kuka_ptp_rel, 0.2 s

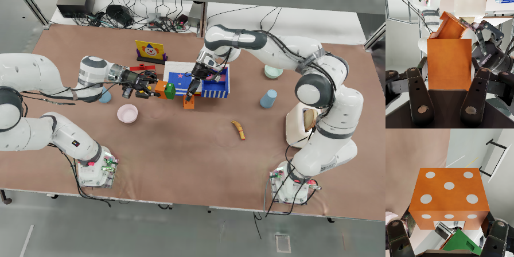R joints 24 26 26 -96 46 98 128, 246 53 305, -77 39 -50, -59 -13 80, 72. L joints -32 -26 11 -161 -87 109 -44, 264 177 344, -18 -97 -19, 98 -18 0, 54. Camera -292 -4 1190, 40 2 -92, 8 -100 2

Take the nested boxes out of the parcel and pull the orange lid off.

R: PTP_REL {A1 1.58, A2 -1.80, A3 -0.10, A4 -1.60, A5 -4.17, A6 3.90, A7 -4.02}
R: GRIP(31.9)
L: GRIP(14.1)
